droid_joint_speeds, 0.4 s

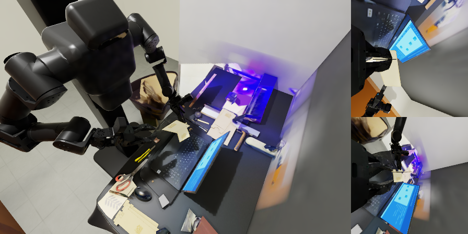R joints 39 -30 9 -152 -12 38 30, 245 -10 301, 42 80 -42, 83 -53 -18, 35. L joints 29 36 -20 -83 82 -15 -60, 286 197 179, 75 -64 15, -45 -33 83, 3. Camera 563 -273 930, -37 50 -78, 80 59 1

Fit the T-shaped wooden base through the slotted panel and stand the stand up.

[-0.05, -0.01, 0.08, -0.01, 0.02, 0.01, 0.00, 0.63, -0.07, 0.02, -0.02, 0.02, -0.05, 0.01, 0.00, 1.00]
